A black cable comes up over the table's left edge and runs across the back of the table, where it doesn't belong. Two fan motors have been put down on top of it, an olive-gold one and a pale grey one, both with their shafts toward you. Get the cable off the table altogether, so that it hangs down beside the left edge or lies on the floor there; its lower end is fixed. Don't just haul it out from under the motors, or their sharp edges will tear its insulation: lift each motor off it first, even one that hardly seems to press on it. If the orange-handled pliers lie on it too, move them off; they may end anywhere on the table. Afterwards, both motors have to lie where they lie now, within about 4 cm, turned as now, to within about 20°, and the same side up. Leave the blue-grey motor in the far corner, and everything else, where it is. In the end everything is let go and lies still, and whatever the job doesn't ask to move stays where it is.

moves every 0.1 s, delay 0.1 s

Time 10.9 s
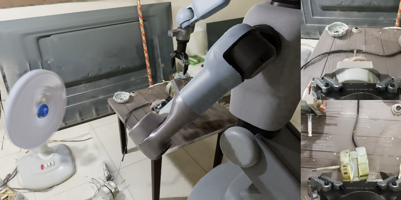C532 R537660575492599493446501584104e608531548 L509681519456563564583501556095e500625392

L510506491e511507486
L503506499
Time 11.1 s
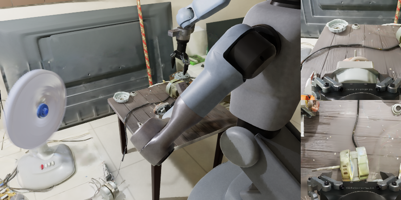C532 R537660575492599493446501584104e608531548 L513683514457563565584501555095e502626388

L498503503
L498497505502500500514
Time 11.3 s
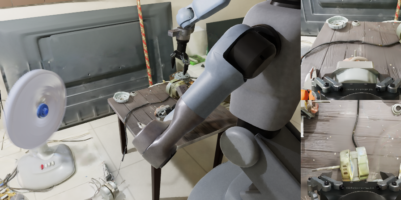C532 R537660575492599493446501584104e608531548 L513685514456562565583501555095e503626387

L500496503501500500510
L500496502501500500508
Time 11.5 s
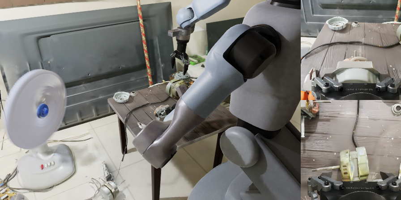C532 R537660575492599493446501584104e608531548 L513685514456562565583500555098e503627387

L501498501
hold
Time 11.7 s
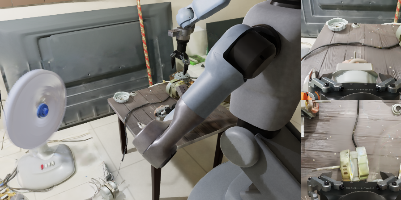C532 R537660575492599493446501584104e608531548 L513685515456561566583500555103e503627387

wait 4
R500507499 L500492500
R499514499 L500485499
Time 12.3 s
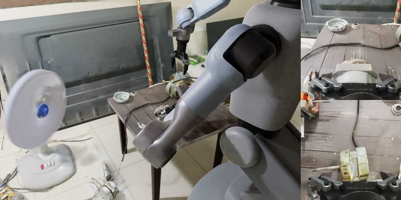C532 R537660575492599493446501584104e608531548 L513684515456561566583500555103e503627387

R498530497 L498475502499503501500
R496542496 L494469505498505501500
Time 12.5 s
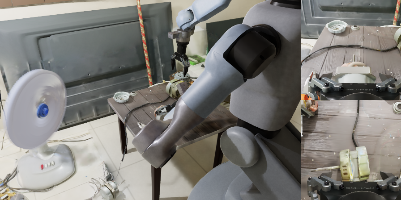C532 R537664575492599494446501584104e607533548 L514680515457562566584500554103e502626387

R497546494 L487473514495515503500
R497544495499499500500 L483483519491524505500e468468502
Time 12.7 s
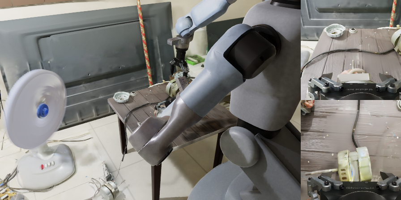C532 R537673574492600494446501584104e604539549 L513675516462563567588502548103e499623387

R496535497 L473487520490525507500e464461507
R497529498 L474490522490525507500
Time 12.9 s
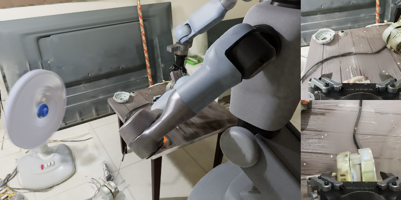C532 R536682573493599493445502584104e602545549 L511672520473567569595508530103e492616388

R496519499 L473495522490525507500
R497514499e500516502 L473498521490525507500
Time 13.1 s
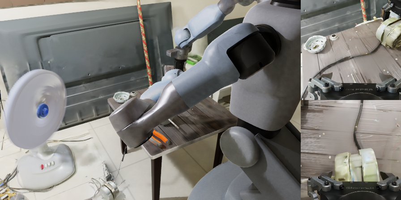C532 R536687573493599493445502583104e600549549 L507671525484571568599513510103e485608391

R497507499500500500460e503511502 L471503520489524507460e471447533
R499503499500501500460 L471506520489524507460e475445540
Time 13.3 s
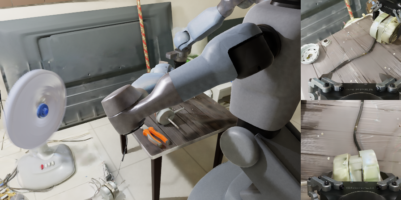C532 R535689573493599493444502583099e600552549 L504671529494576565598517489099e480599396

R499501500500501500460 L470509520489525509460
R499501499500500500460 L472513519489525508460
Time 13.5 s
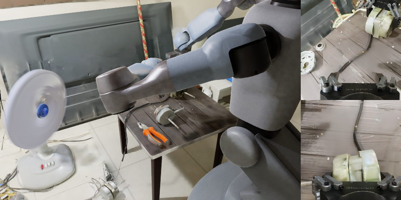C532 R535690573493599493445502583093e600553549 L500673533503580560593520469069e475589404

R499501499500500500460 L474516518489525507467
R500500500500500500460 L472518516489524508480
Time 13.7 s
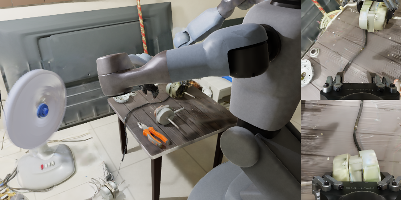C532 R535690573493599493445502583093e600553549 L497675537511585552584520449045e474582414

R500493500 L473520515489524508492
R500487500 L474520516489524507500
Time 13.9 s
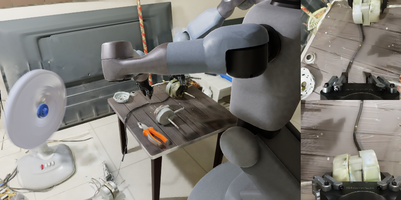C532 R535690573493600493445502583093e601553549 L494679540516589542571519432032e476577425

R499473500 L477524516491518506500
R495460503 L481528515494511505500
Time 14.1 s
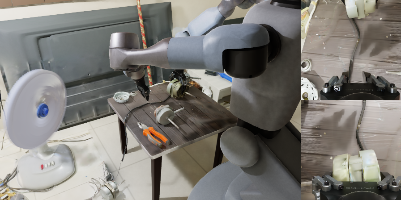C532 R537688571494600492445503583093e601551549 L492683544520592533557517419031e480575437

R493463505 L490530509497504503500
R494473504 L496529505
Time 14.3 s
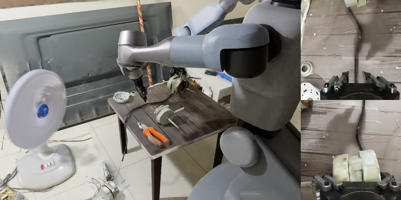C532 R536681572494600493445503583093e603546550 L489688547519594529550516415031e485577445

R497486501 L498522503
R497491502 L500517502
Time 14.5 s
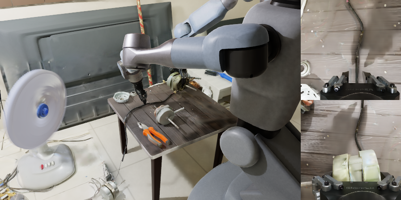C532 R536678572494600493445503583093e604544549 L489694548519594528550515415031e488580448

R497494503 L498509501499499500470
R496494503 L498505499499500500470e503509499
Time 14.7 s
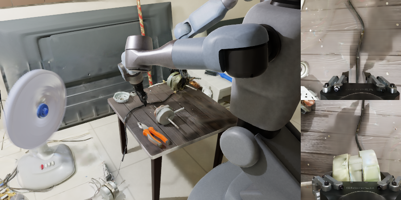C532 R536678572494600492445503583093e604543549 L490696549519594528551515415026e489582449

R496493503 L498502499500500500481e500507497
R496493504 L500500499500499499495
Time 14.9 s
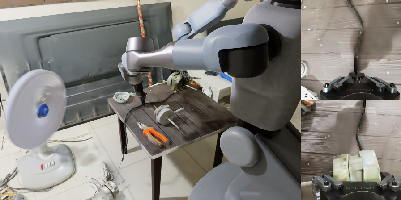C532 R536677572494600492445503583093e604543549 L489697549518594527550515415006e490584449

R496495503 L498500498500499500495
R497497501 L499500499500499500495
